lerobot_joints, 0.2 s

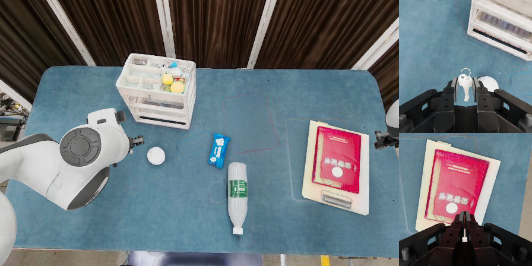R joints -42 14 16 -119 -5 132 -72, 517 -513 189, 0 0 -100, 7 -100 0, 1. L joints -8 -4 11 -158 31 172 -93, 463 240 151, 33 8 -94, 33 -94 4, 22. Camera 237 -5 864, 37 3 -93, 9 -100 0
{"right_j1.pos": -42.2, "right_j2.pos": 13.9, "right_j3.pos": 15.9, "right_j4.pos": -118.7, "right_j5.pos": -5.2, "right_j6.pos": 131.6, "right_j7.pos": -72.3, "right_grip.pos": 2, "left_j1.pos": -8.2, "left_j2.pos": -4.4, "left_j3.pos": 10.5, "left_j4.pos": -157.7, "left_j5.pos": 31.3, "left_j6.pos": 171.6, "left_j7.pos": -92.7, "left_grip.pos": 26}

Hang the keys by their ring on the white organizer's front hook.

{"right_j1.pos": -42.2, "right_j2.pos": 13.9, "right_j3.pos": 15.9, "right_j4.pos": -118.7, "right_j5.pos": -5.2, "right_j6.pos": 131.6, "right_j7.pos": -72.3, "right_grip.pos": 1, "left_j1.pos": -4.4, "left_j2.pos": -5.6, "left_j3.pos": 4.6, "left_j4.pos": -154.6, "left_j5.pos": 50.5, "left_j6.pos": 173.2, "left_j7.pos": -108.6, "left_grip.pos": 0}
